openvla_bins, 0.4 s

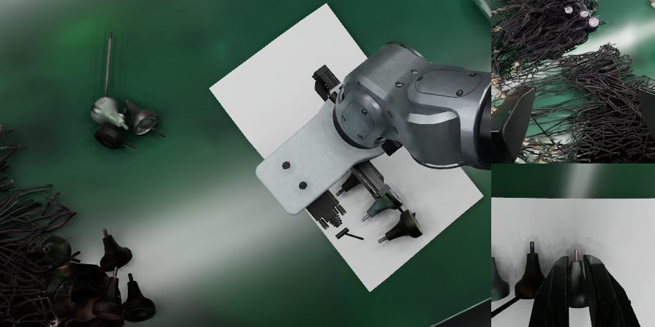R 75 -8 710, -16 25 95, -62 -78 10, 10. L -346 107 510, 3 -73 68, 100 4 -1, 82. Camera 717, 2 -14 -99

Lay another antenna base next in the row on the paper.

128 129 129 128 128 128 78 128 128 128 128 128 128 255
